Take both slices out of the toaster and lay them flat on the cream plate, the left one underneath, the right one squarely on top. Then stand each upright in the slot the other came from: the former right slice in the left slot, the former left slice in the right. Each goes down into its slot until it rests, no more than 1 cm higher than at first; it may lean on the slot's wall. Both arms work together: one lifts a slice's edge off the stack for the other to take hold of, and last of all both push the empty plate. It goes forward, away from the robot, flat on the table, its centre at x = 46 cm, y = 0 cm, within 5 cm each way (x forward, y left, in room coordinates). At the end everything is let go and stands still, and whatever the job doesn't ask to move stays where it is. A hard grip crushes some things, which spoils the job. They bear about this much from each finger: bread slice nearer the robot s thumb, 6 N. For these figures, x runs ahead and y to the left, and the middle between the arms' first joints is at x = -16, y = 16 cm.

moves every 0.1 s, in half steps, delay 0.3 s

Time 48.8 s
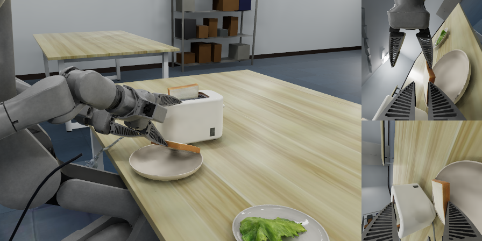C520 R494587486553551568468586461119e374554390 L474597493592511462471585456028e326540534

L503504495504500497500
L503502495504500497500
L502502496505500498500
L502502496504500497500
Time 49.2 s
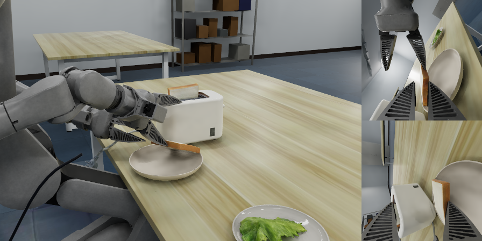C520 R494587486553551568468586461119e374554390 L474600491592512462472588462028e326541533

L503502495504500497500
L502502496
L504496500
L504494500
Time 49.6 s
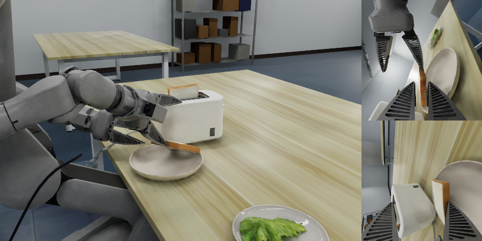C520 R494587486553551568468586461119e374554390 L473602490591513461473590465028e327542532

L504494500
L503494499
L503494499
L503494499
L502496501
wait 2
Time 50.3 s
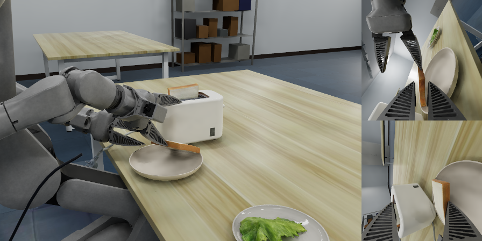C520 R494587486553551568468586461119e374554390 L473602489592512462473590465028e327542532

hold
L521508488502494505500
L537514478504488511500
L530508483502490510500
L526504492500496504500
L527508490
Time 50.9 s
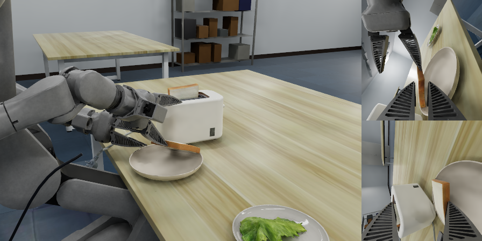C520 R494587486553551568468586461119e374554390 L476603488592515464472590465028e327543530

L528506493501498503500
L517504497
L514502498
L513506495
